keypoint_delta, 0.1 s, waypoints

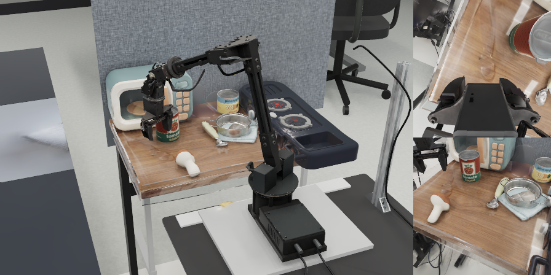R -128 643 1163, -2 99 10, 68 -6 73, 52. Camera 729, 0 50 87, 100 1 0

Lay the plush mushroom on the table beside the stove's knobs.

R571497448486497504515506467
